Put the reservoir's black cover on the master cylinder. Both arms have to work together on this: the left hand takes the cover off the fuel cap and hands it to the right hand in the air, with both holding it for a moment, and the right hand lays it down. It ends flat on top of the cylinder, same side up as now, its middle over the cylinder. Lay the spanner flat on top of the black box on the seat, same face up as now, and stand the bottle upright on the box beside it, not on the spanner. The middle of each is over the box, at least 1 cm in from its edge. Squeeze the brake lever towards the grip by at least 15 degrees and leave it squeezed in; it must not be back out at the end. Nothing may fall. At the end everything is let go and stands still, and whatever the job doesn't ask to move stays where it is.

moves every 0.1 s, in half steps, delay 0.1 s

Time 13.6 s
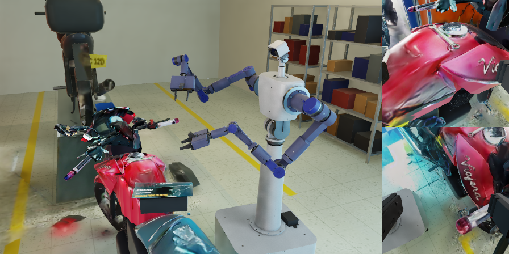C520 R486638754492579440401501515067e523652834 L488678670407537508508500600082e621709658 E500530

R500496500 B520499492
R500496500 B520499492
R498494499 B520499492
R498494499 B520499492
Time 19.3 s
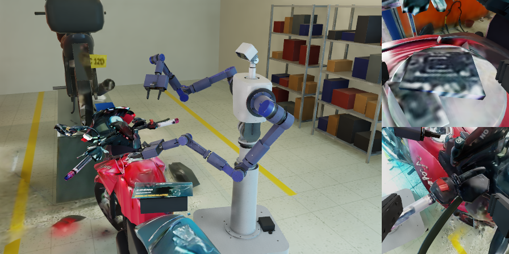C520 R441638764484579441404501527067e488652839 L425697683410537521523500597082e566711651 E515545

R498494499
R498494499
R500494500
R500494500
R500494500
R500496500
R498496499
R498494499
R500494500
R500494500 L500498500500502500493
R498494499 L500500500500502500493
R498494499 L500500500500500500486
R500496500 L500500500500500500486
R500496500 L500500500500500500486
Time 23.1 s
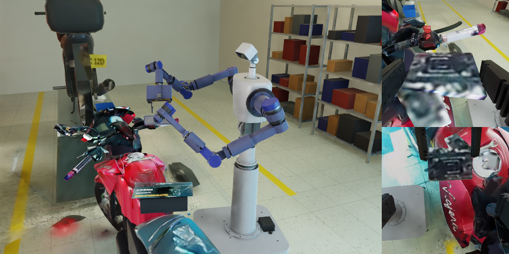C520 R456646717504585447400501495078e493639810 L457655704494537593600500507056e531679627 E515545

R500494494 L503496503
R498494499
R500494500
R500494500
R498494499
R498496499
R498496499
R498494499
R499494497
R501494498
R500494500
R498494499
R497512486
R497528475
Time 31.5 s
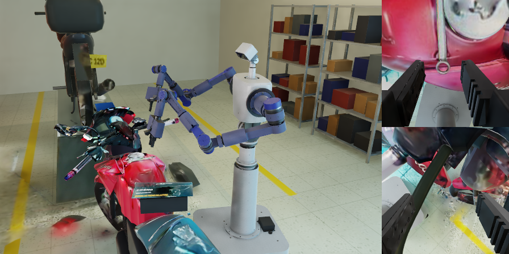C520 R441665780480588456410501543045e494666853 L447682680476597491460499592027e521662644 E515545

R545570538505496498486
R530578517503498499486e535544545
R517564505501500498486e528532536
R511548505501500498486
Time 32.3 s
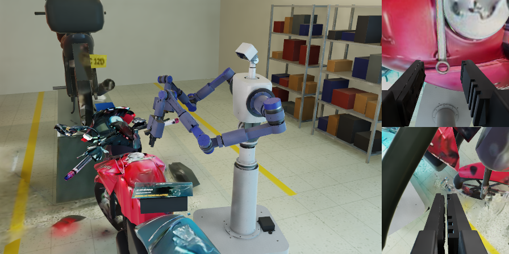C520 R451684787483589458409501540001e503679865 L447682680476597491461499592027e520662644 E515545

hold
hold
R508500486
R514500471
R516500461
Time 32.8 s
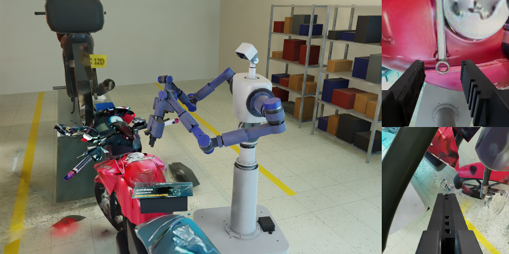C520 R452684785483589458409501541000e503679864 L447682680476597491461499592027e520662644 E515545

R518500458
R520500458
R519498460
R513498469
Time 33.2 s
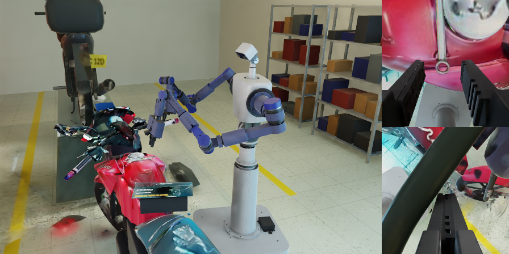C520 R456684776482589459409501541000e502680858 L447682680476597491461499592027e520662644 E515545

R510500476
R505500487
R503500497
R496486514
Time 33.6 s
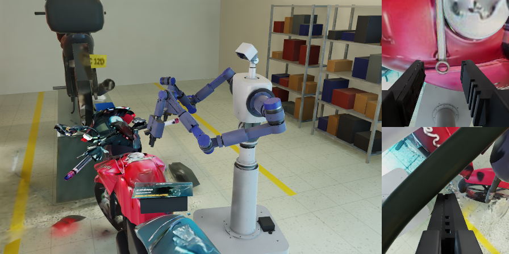C520 R457684773482589458409501541000e502679856 L447682680476597491461499592027e520662644 E515545

R489472526
R487450547500500500540
R486436564500500500540e479454545
R491436563499500502540e482452553
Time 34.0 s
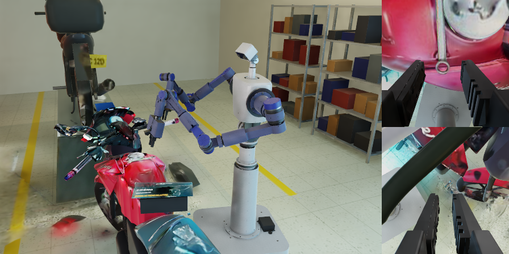C520 R456674781483589458408501540027e499675860 L447682680476597491461499592027e520662644 E515545

R496442561499502502523
R500458548500502500506
R501468535
R501484518e495476528
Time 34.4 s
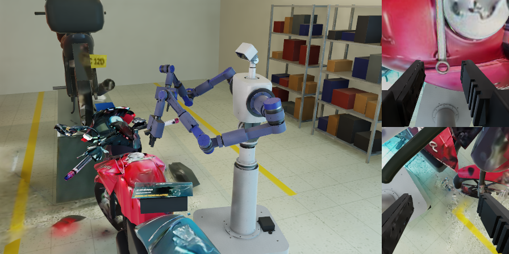C520 R455665791482589458409501541050e497668867 L447682680476597491461499592027e520662644 E515545

R498494506e497482523
hold
hold
hold
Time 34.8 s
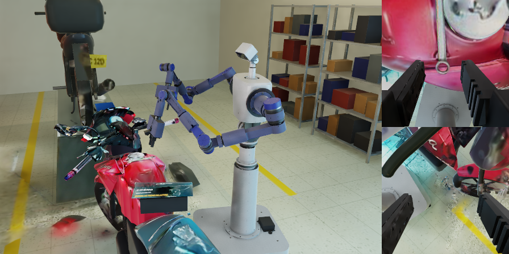C520 R455664793482589458409501541050e497666870 L447682680476597491461499592027e521663644 E515545

hold
L493518495
L488538488500496500500
L483554484
L480562485
L487558490500498500500
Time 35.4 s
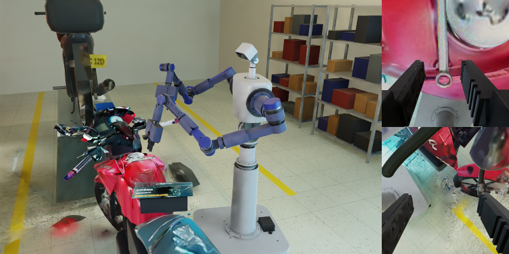C520 R455664793482589458409501541050e497666870 L443692678476597490459499591027e522666643 E515545

L494550493
L499538497
L500528500
L500514500500500500493
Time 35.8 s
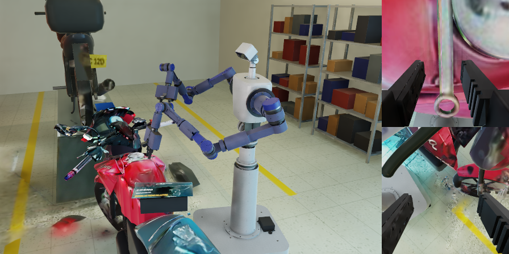C520 R455664793482589458409501541050e497666870 L442700677476596490458499591027e524670643 E515545

L500504500500500500493
L500502500500498500486
L501502498500498500488
L501502498500500500490
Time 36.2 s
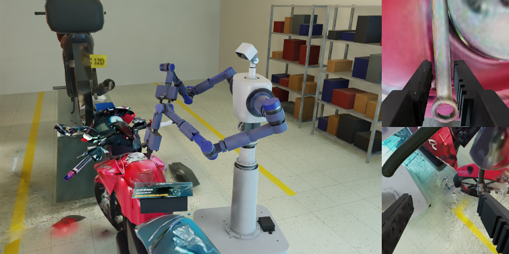C520 R455664793482589458409501541050e497666870 L442700678475596490459499591015e524670643 E515545

L501500498500500500494
L501500498500500500494
L501484498498500499494
L500468500
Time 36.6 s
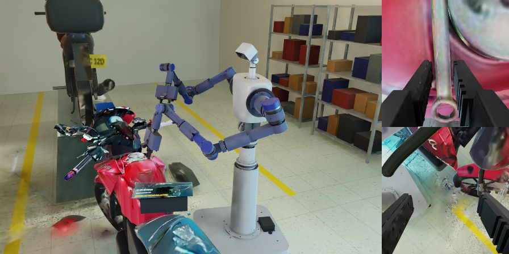C520 R455664793482589458409501541050e497666870 L442700677476596490459500591015e524669643 E515545

L500454500
L500446500
L500468500
L499490502
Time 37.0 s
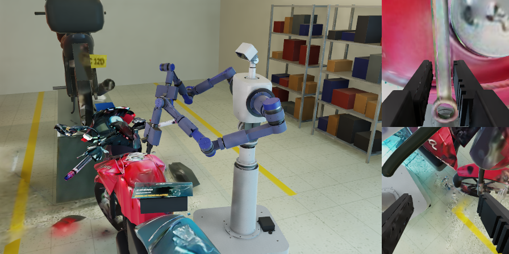C520 R455664793482589458409501541050e497666870 L442692677476596489458500591015e522666643 E515545

hold
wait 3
L509500478503502499490
L520502458503504499490
L536504424500508500490
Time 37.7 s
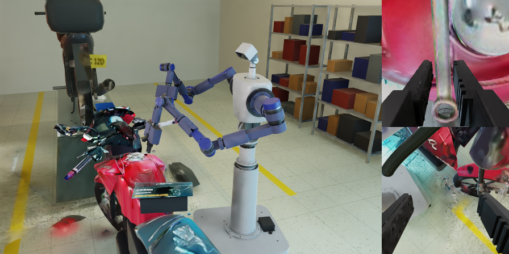C520 R455664793482589458409501541050e497666870 L444691674476597491460499592015e524668639 E515545

L550504402500512500490
L557504383500514500490
L560504377500514500490
L558506375500514500490
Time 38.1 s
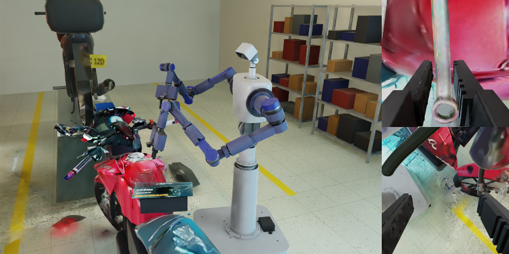C520 R455664793482589458409501541050e497666870 L455691651474596493471499596015e532675622 E515545

L560506376500514500490e563518394
L560506376500514500490e569510392
L561504374498514499490
L559504379500512500490
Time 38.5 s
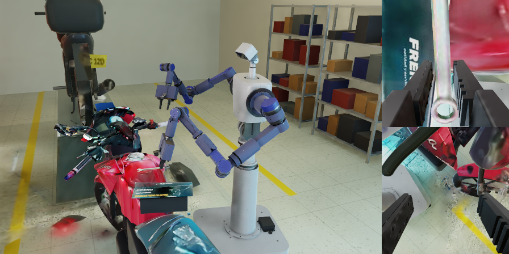C520 R455664793482589458409501541050e497666870 L468692625474596496482500598015e546679602 E515545

L556506385500512500490
L549522403500510500490
L540540419501508498490
L526556448501506498490e565512464
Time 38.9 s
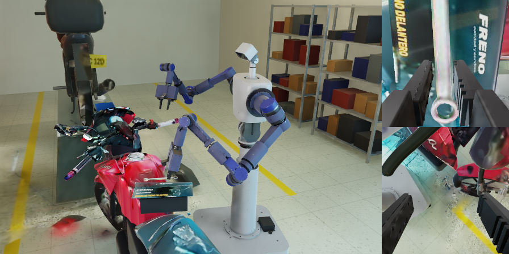C520 R455664793482589458409501541050e497666870 L478696605474596498491500600015e560682589 E515545

L518564468e557516478
L510562487
L504558495
L503542499
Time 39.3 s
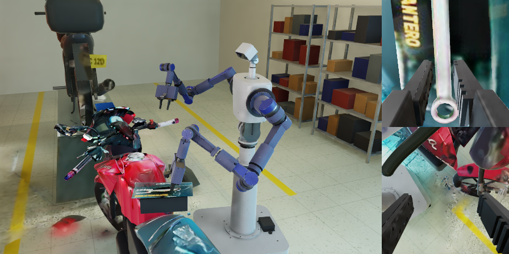C520 R455664793482589458409501541050e497666870 L480708601473596499492499600015e569685586 E515545

L503530499
L500516500
L500504500
hold
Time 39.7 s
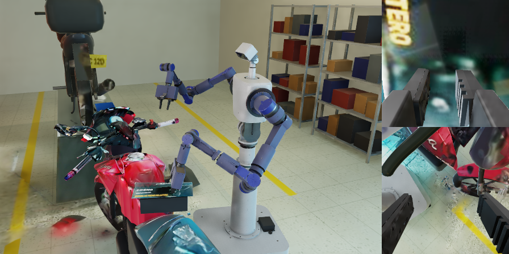C520 R455664793482589458409501541050e497666870 L480712601474596499492499600015e572687586 E515545

hold
L500500500500502500514
L500500500500502500514
L500500500500500500510
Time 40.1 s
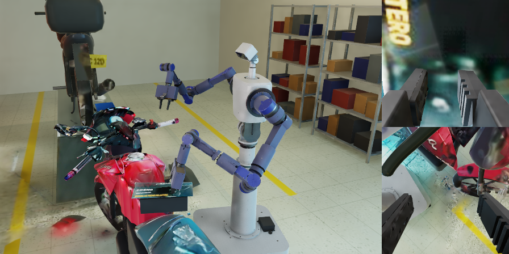C520 R455664793482589458409501541050e497666870 L480712600474596499492499600028e572686586 E515545

hold
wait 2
L500480500
L500458500
L494428508499502502500
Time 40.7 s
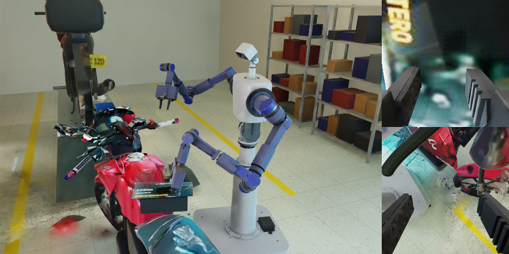C520 R455664793482589458409501541050e497666870 L480709601474597499493499600028e569685586 E515545

L490408520
L474414552501506507528
L461430579502510512528
L454446600502514512516
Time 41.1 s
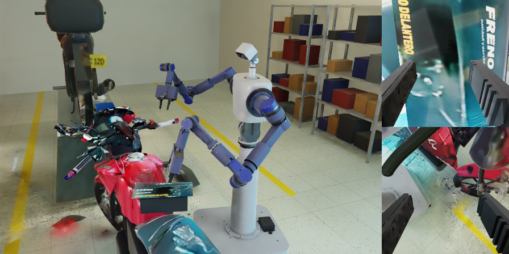C520 R455664793482589458409501541050e497666870 L476692610470595500497498600054e558680589 E515545

L449452611502514512500
L450454616503514514500
L450452616503516514500
L448454615501516513500
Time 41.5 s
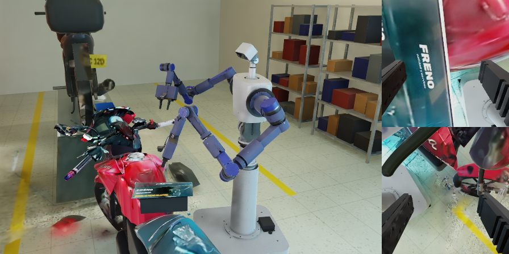C520 R455664793482589458409501541050e497666870 L467683631463593505506497600055e547678598 E515545

L448454615501514513500
L450454616504514512500
L450452616504514512500
L449454617501514513500
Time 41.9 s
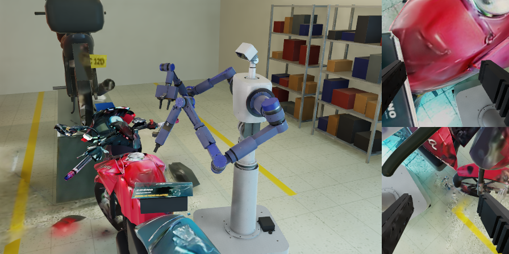C520 R455664793482589458409501541050e497666870 L456674655455589511517497598055e535673610 E515545

L449456617501514513500
L449460617504514512500
L449466617504514512500
L448474619501514513500
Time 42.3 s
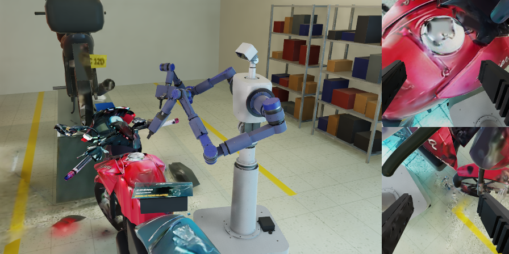C520 R455664793482589458409501541050e497666870 L445666679449584517527497596055e526666624 E515545

L447482621502514512500
L451490618502512510500e478482580
L453494613502510510500e482484579
L461498594501508509500
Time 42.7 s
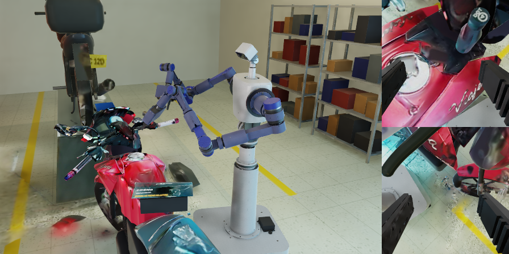C520 R455664793482589458409501541050e497666870 L433663707444579524536498593055e520661640 E515545

L468498578500508506500
L477498555500506504500
L486496540
L492498518
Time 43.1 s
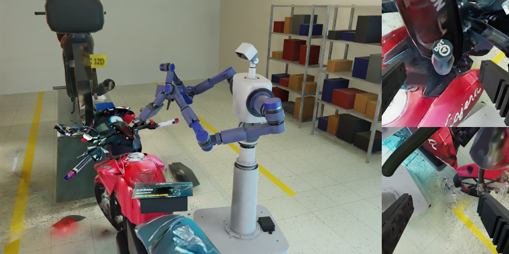C520 R455664793482589458409501541050e497666870 L428663719442577526540499592055e518658648 E515545

L498498506
hold
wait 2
L489512500499502502500
L477524497
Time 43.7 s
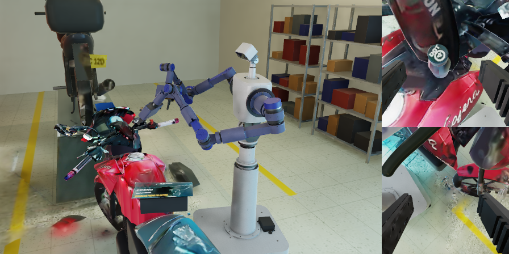C520 R455664793482589458409501541050e497666870 L427662720441577527541499591055e518658650 E515545

L470534500
L467542506
L470542509
L474538511
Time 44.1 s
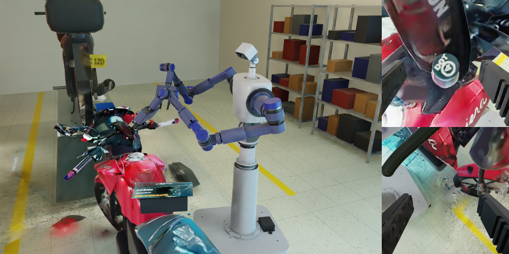C520 R455664793482589458409501541050e497666870 L420670721441576526541500591055e519659651 E515545

L481530509
L486522507
L492512503502500501493
L499504502502500501493
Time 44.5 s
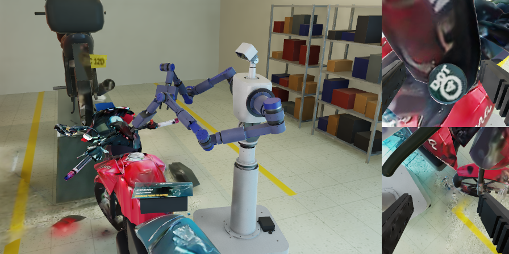C520 R455664793482589458409501541050e497666870 L417675722441576527541500591052e519659653 E515545

L500502500500500500486
L500500500498500499486
L500500500500500500486
L501500498500500500486
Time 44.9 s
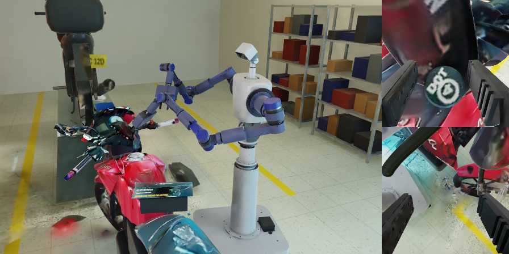C520 R455664793482589458409501541050e497666870 L417675723441576527541499591036e519660653 E515545

L501500498500500500486
L500500500500500500486
L500500500500500500493
L500500500500500500493
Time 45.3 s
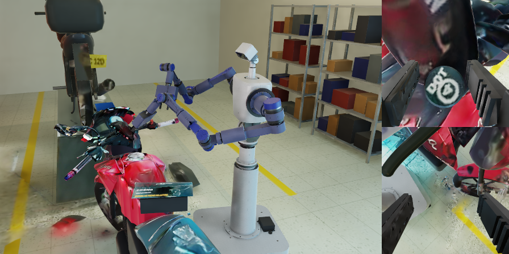C520 R455664793482589458409501541050e497666870 L417675723441576527541499591035e519659653 E515545

L500476500500500500493
L500450500
L501412498
L500382500
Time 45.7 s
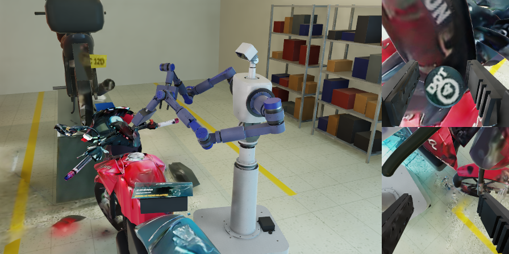C520 R455664793482589458409501541050e497666870 L417667722442577526541499591035e517654654 E515545

L498388499
L499408502
L499450502
L499482502
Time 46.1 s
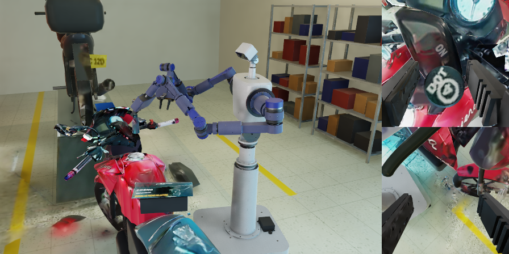C520 R455664793482589458409501541050e497666870 L417647722440576527541500591035e514643655 E515545

hold
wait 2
L512500481
L522500464
L537504431
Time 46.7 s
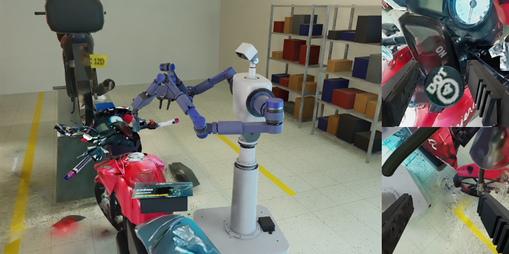C520 R455664793482589458409501541050e497666870 L419647719441576527542500591035e515644651 E515545

L550504410
L553512392
L555516384
L554524380
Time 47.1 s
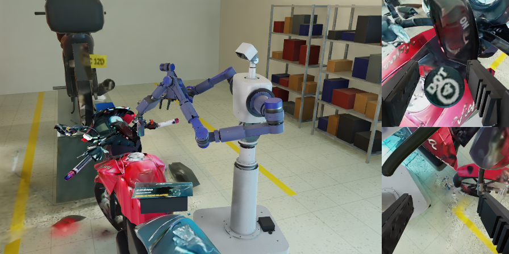C520 R455664793482589458409501541050e497666870 L431649698441576527541500591035e518654636 E515545

L550528380
L549530382e544558430
L549530382e547556433
L551530383
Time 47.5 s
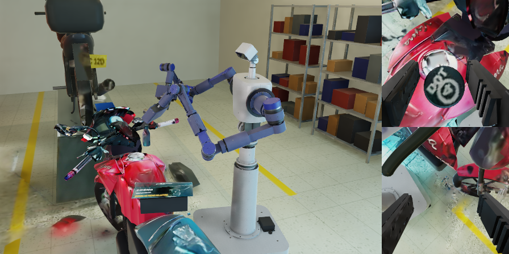C520 R455664793482589458409501541050e497666870 L441654673441576527541500591035e527666619 E515545

L550530380
L550530380
L551528383
L551528383
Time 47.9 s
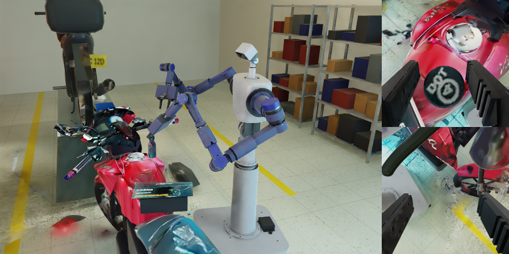C520 R455664793482589458409501541050e497666870 L451659652441576527541500591035e538673606 E515545

L552530381
L550528384
L549528388e569526455
L543536403e566528467
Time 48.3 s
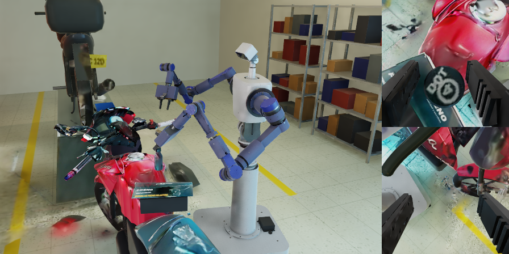C520 R455664793482589458409501541050e497666870 L461665627441576527541500591035e553680593 E515545

L536544418
L526554444
L518560462
L510560480
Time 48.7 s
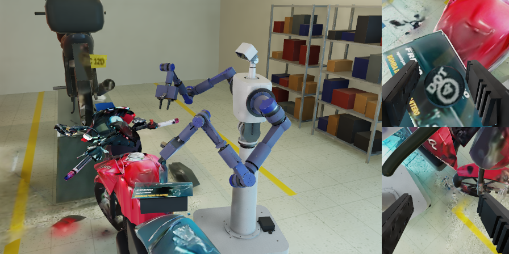C520 R455664793482589458409501541050e497666870 L468676612441576527541500591035e567686588 E515545

L505554489
L502540496
L502528501
L502514501
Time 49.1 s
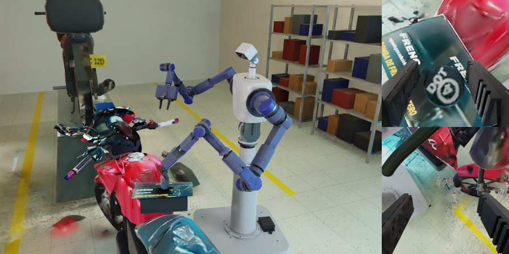C520 R455664793482589458409501541050e497666870 L469684611441576527541500591035e573690588 E515545

L500506500
hold
hold
L500500500500500500525
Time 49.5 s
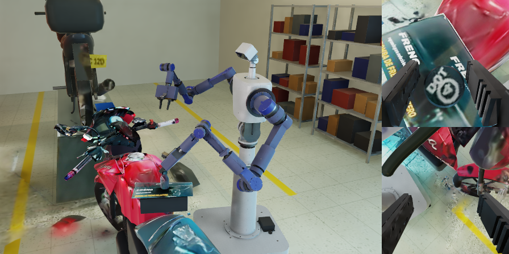C520 R455664793482589458409501541050e497666870 L469685611441576527541500591035e573691589 E515545

L500500500500500500525
L500500500500500500516
hold
hold
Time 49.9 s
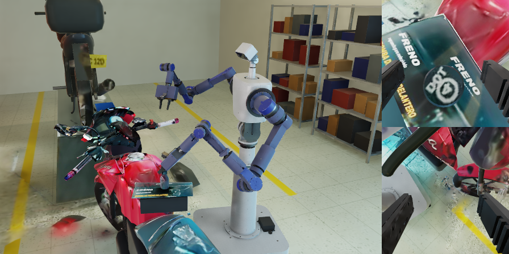C520 R455664793482589458409501541050e497666870 L468685611440576527541500591059e573690588 E515545

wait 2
L510480496
L522460490
L536430482
L548410479
L541420480
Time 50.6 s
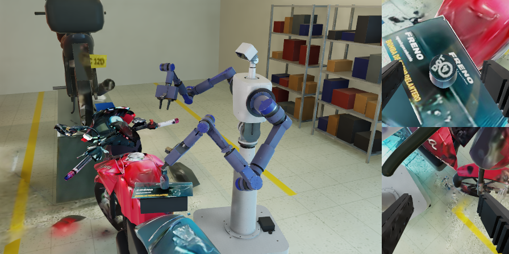C520 R455664793482589458409501541050e497666870 L474675608441576527541500591059e572687585 E515545

L530440484
L514468493
L503490497
hold
